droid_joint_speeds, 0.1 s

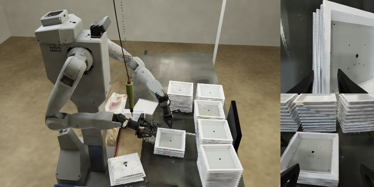R joints 30 -4 -2 125 -5 -25 0, 451 -240 209, 94 1 -34, 1 -100 -1, 89. L joints 44 29 -73 -87 116 25 -41, 588 -65 109, 30 -46 -84, -8 -89 46, 35. Camera 506 -1479 1349, -8 82 -56, 100 10 0

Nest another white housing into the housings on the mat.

[0.00, 0.00, 0.00, 0.00, 0.00, 0.00, 0.00, 0.01, -0.01, -0.07, -0.02, 0.12, -0.06, 0.00, 0.06, 0.60]
